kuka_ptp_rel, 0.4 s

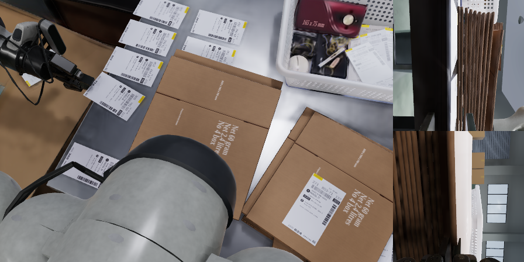R joints 68 43 28 -139 -85 75 91, 216 46 73, 99 -10 -6, 6 0 100, 7. L joints 39 64 4 -95 -49 75 77, 404 367 3, -3 -100 -3, 0 -3 100, 34. Camera 68 -68 852, 35 16 -92, 38 -92 -1

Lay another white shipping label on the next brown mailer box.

R: PTP_REL {A1 -0.08, A2 -2.62, A3 0.89, A4 -6.40, A5 5.35, A6 0.15, A7 4.89}
R: GRIP(0.0)
L: PTP_REL {A1 -0.19, A2 0.06, A3 0.24, A4 0.19, A5 -0.01, A6 -0.24, A7 -0.05}
L: GRIP(0.1)
